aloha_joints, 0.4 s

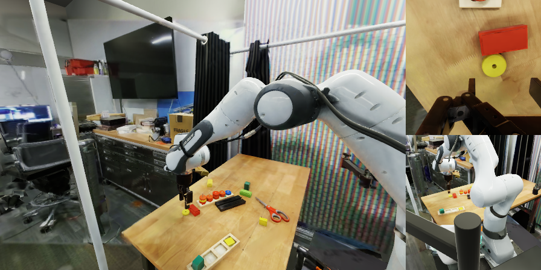R joints 8 43 -6 -93 8 136 -76, 689 45 62, 1 2 -100, -96 28 -1, 65. Camera 134 461 563, 69 -68 -23, -70 -71 -1
[0.142, 0.751, -0.097, -1.626, 0.142, 2.376, -1.327, 0.77]

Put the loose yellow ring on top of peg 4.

[0.149, 0.778, -0.108, -1.587, 0.122, 2.341, -1.308, 0.77]
